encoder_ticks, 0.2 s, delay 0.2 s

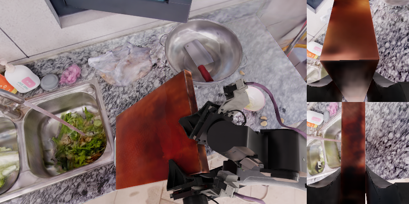R joints 59 51 77 -68 39 76, 179 -170 322, 84 16 -52, -23 -75 -61, 29. L joints -101 118 117 -74 -82 -37, 88 -108 281, 97 -22 -14, -26 -75 -61, 29. Camera 46 -25 859, 37 -13 -92, -34 -94 0
2715,2631,2919,1280,2486,2908,29,904,3392,3380,1206,1119,1627,29

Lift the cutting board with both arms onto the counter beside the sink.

2712,2642,2910,1277,2481,2921,0,913,3412,3364,1189,1127,1599,0
